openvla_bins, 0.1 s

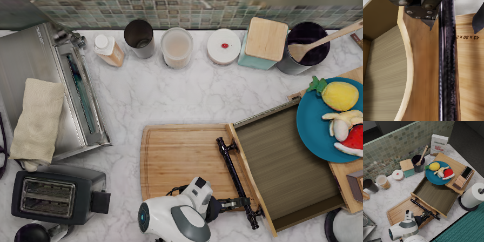R 193 258 977, 74 5 67, -65 31 69, 47. Camera 1070, -1 -5 -100

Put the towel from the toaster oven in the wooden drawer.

122 126 122 128 128 128 148
